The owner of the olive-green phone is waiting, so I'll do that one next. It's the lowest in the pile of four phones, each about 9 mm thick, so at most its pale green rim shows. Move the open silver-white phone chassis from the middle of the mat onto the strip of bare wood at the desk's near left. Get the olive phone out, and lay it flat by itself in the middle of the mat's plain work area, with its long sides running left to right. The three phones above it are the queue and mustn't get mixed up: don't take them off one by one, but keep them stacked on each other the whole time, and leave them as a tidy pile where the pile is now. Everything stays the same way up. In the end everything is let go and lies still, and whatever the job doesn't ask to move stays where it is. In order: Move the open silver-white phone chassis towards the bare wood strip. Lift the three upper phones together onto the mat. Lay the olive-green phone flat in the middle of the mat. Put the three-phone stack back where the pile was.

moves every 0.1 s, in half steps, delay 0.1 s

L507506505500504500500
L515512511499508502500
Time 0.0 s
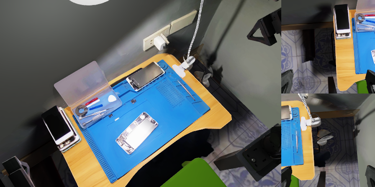C565 R579606346476588542585499553090 L430607251477588541585498552090

L533530525497520503500
L547538537498528506500
L535524530501522507500
L534522532505524509500
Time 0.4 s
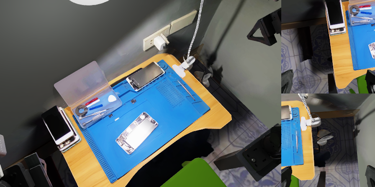C565 R579606346475588542585499553090 L436613255484591539590498543090

L536522537504526510500
L544530540502532510500
L549534547502536510500
L547538548504534510500
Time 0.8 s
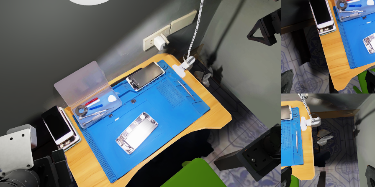C565 R579606346475588542585499553090 L443619260488591540595499530090

L545536547504534510500
L547536548504534510500
L545534552504536510500
L545538552502534510500
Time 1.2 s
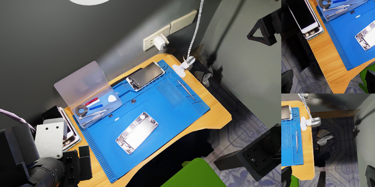C565 R579606346475588542585499553090 L453627266494591541599502512090

L547544553501536509500
L549546554501536509500
L548544551502536510500
L550544552502536510500
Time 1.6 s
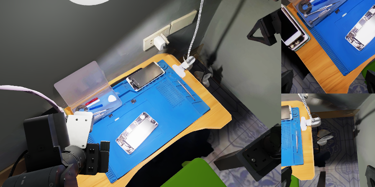C565 R579606346476588542585499553090 L462634272499592539600504493090

L551544554503536508500
L549544554501536507500
L552546552501536507500
L554548551501538507500
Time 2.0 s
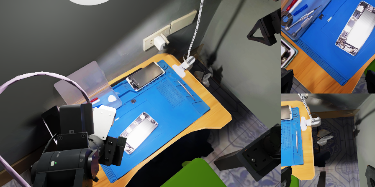C565 R579606346476588542585499553090 L470642279503593537597506476090

L555544550502536505500
L555546550502538505500
L559546551502538505500
L559542551502538505500
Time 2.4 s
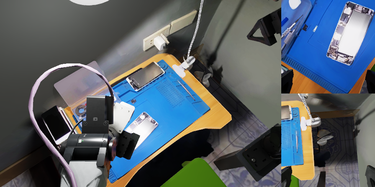C565 R579606346476588542585499553090 L479651285507594534591508459090

L558540553501538503500
L551532554504534502500
L548526551504532500500
L540518539504526500500
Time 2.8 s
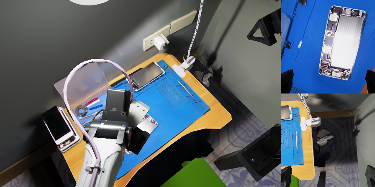C565 R579606346476588542585499553090 L486660291510595529583508445090

L534516532503522499500
L528514527503518499500
L523514523501516498500
L523514518501514498500
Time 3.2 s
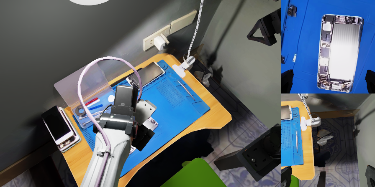C565 R579606346476588542585499553090 L490664294511596527578509438090

L521510518499512497500
L519506517502510496500
L517508516500510496500
L513510510499508497500
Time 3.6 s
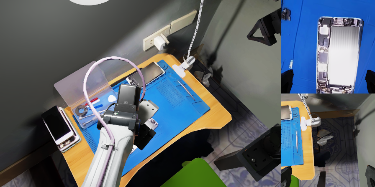C565 R579606346476588542585499553090 L491666295511596525576508435090

L514512508497508497500
L514506508499506497500
L513500510502506496500
L513496510502506496500
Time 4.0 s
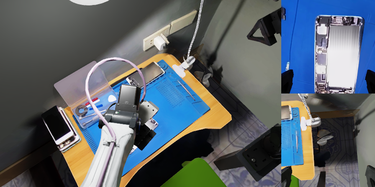C565 R579606346476588542585499553090 L491668295511597523575507434090

L511496511502506496500
L511496509502506496500
L511496509502506496500
L511498509502506496500
L511498509502506496500
L511498509502506496500
L509498508502504496500
L511498509502504496500
L510498507
L508498506
L508498506
L508498506
L508498506
L508498506
L507498505
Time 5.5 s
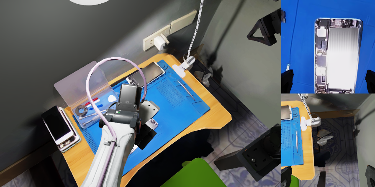C565 R579606346476588542585499553090 L492668295512596524574507434090

L507498505
L505498504
L505498504
L505498504
L505498504
L505498504
L505498504
L505498504
L505498504
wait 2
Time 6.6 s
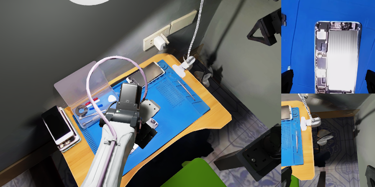C565 R579606346476588542585499553090 L493668296513596524574507433090

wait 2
L501506498
L500510496497502501500
L501520494493502501500
L499530491491502501500
L500534489488500502500
L500532489490500502500
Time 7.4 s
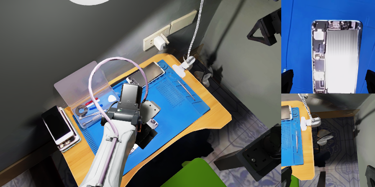C565 R579606346476588542585499553090 L493671296513597521573505432090

L499524491493500501500
L499520491493500501500
L499518493
L499520493493500501500
